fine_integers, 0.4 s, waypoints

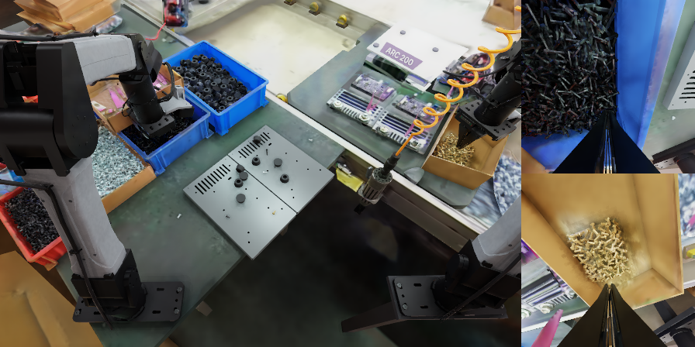R 338 -446 73, -4 2 -100, -90 -43 3, 5. L 360 301 64, -5 1 -100, -72 -69 3, 4. Camera -91 62 614, 54 -1 -84, -2 -100 0
33816,-44572,7252,26518,-16779,-670,463,36019,30139,6357,28751,-12346,-839,406

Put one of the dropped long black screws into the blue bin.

34166,-45424,5877,26616,-16833,-181,0,37276,30414,6578,28932,-12221,-197,0
